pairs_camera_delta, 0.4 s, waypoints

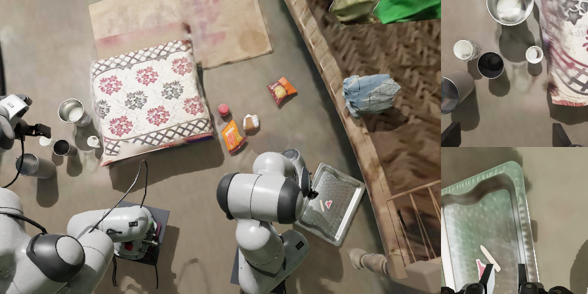R 392 221 1360, 40 55 74, -65 -40 65, 25. L -657 -35 1080, 0 21 98, 100 -10 2, 88. Camera 1461, 0 -21 -98

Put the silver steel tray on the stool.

R: position x=+6 y=+11 z=+36 rotation rx=+0.6 ry=+0.0 rz=-12.6 grip=+1 | L: position x=+0 y=+0 z=-1 rotation rx=+0.0 ry=+0.0 rz=-0.1
